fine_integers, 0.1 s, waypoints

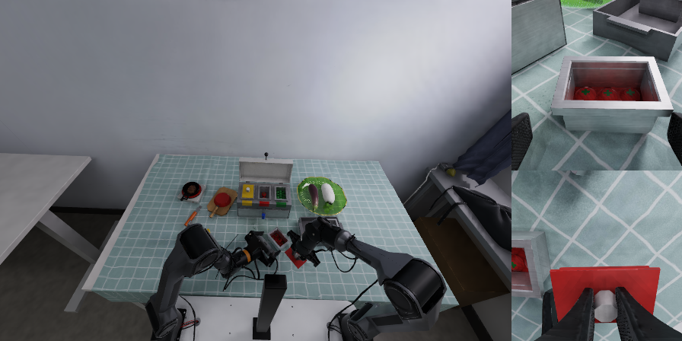R 212 -133 82, 4 12 -99, -76 -64 -11, 16. L 275 -30 37, 58 -70 -41, -77 -64 0, 100. Camera -110 38 865, 70 0 -71, 2 -100 2
21223,-13262,8189,-27334,12693,269,1562,27541,-3019,3736,20876,-9805,13539,9955

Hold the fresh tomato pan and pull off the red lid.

21915,-13551,5056,-27487,12922,508,132,25705,-81,7945,20432,-9824,13810,9940
